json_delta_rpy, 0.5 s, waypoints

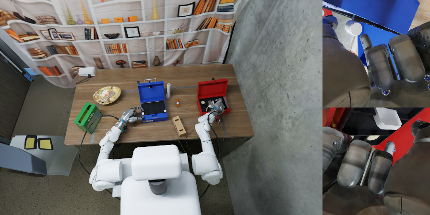R 546 -467 101, 66 4 -75, -6 100 0, 35, tips -57 -137 236, -55 -181 235, -27 -142 136, -6 -143 132, 16 -145 129. L 490 95 86, 13 -86 -49, 98 5 18, 41, tips -51 144 228, -51 196 229, -21 153 127, 0 156 123, 20 157 118. Camera -143 -14 1345, 47 -3 -88, -8 -100 -1

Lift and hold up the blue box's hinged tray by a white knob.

{"right": {"position": {"x": -2.5, "y": -2.9, "z": 7.3}, "rotation": {"roll": -0.3, "pitch": 0.0, "yaw": -0.3}, "grip": 0.39, "middle": {"middle_x": 0.0, "middle_y": 0.1, "middle_z": 0.1}}, "left": {"position": {"x": 2.4, "y": -4.4, "z": -2.0}, "rotation": {"roll": -0.3, "pitch": -0.1, "yaw": 0.2}, "grip": 0.42, "thumb": {"thumb_x": -0.2, "thumb_y": -0.4, "thumb_z": 0.1}, "index": {"index_x": 0.3, "index_y": -0.8, "index_z": -0.1}}}
